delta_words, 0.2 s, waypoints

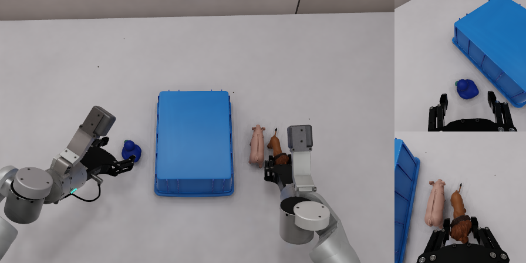R 180 1026 432, -4 65 76, 100 0 5, 33. L -168 994 440, 43 67 61, 82 1 -58, 65. Camera 1078, 0 90 44, 100 0 0

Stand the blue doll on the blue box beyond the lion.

R up 2 away 1 tipaway 0 close 19 L right 1 tipaway 0 open 1
